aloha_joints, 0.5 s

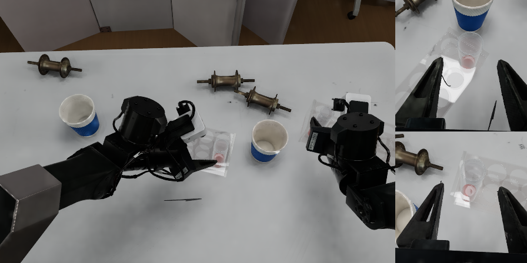R joints 12 101 -34 -30 -18 13, 386 -304 137, 81 -14 -57, -18 -98 -1, 56. L joints -39 122 -71 -12 -26 18, 344 -47 136, 27 -78 -57, -94 -33 0, 57. Camera 80 -22 755, 44 -2 -90, -4 -100 0
[-0.686, 2.128, -1.239, -0.213, -0.449, 0.317, 0.61, 0.201, 1.756, -0.590, -0.525, -0.307, 0.233, 0.60]

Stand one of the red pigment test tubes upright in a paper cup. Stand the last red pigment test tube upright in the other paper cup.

[-0.717, 2.218, -1.300, -0.246, -0.419, 0.289, 0.60, 0.166, 1.868, -0.616, -0.605, -0.281, 0.206, 0.60]
